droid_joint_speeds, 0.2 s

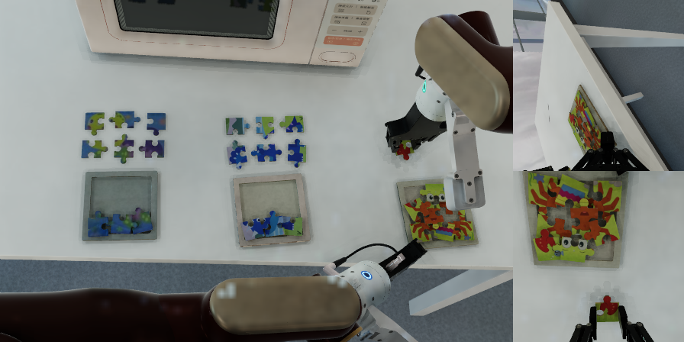R joints 95 26 -130 -50 -48 -61 11, 548 -290 37, 1 -1 -100, -17 99 -1, 27. L joints -53 -5 99 -72 25 28 -17, 383 -302 13, 44 -69 -58, -37 45 -81, 0. Camera 168 12 892, 36 -8 -93, -1 -100 8

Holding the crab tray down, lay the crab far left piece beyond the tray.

[-0.36, -0.38, 0.09, 0.89, 0.37, 0.04, 0.15, 0.69, 0.00, 0.00, 0.00, 0.00, 0.00, 0.00, 0.00, 1.00]
